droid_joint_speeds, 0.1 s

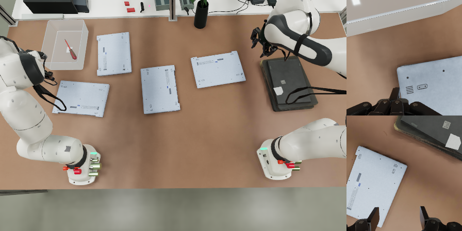R joints 25 -16 -10 -129 -2 113 76, 452 -405 341, 0 0 -100, -85 -52 0, 62. L joints -8 24 36 -126 -36 138 71, 478 762 82, 0 -17 -98, -26 -95 17, 1. Camera -151 20 1221, 31 0 -95, -3 -100 -1

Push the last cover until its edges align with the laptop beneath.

[0.00, 0.00, 0.00, 0.00, 0.00, 0.00, 0.00, 0.30, 0.09, 0.22, -0.08, 0.13, -0.12, -0.03, -0.08, 1.00]
